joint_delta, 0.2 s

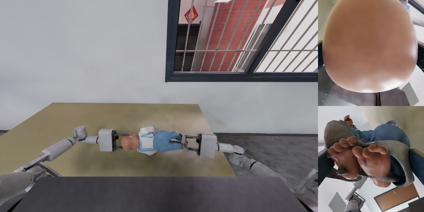R joints -81 49 56 -79 139 61 5, 379 -189 136, 20 98 -9, -47 1 -88, 83. L joints -110 -62 121 -58 -128 83 -8, 392 242 135, -3 -100 -3, 51 -4 86, 89. Torso joints 227. Base. Camera 56 -1 739, 77 1 -64, 0 -100 -1

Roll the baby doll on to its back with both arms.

R514520511542496555417462 L499483477515516519589459 B500500500
